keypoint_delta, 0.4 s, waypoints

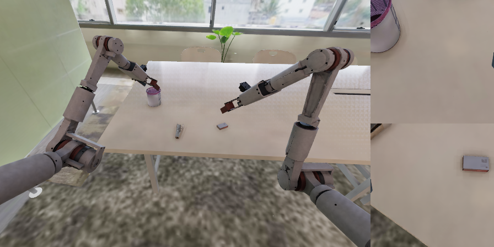R 176 353 519, -33 76 56, 86 0 50, 78. L -168 376 740, 34 77 55, 85 0 -53, 78. Base. Head 0 40. Camera 569, 0 64 77, 100 0 0

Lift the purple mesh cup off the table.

R500499501501501499501501499 L500500499500501500500501500 B519503506 E500500
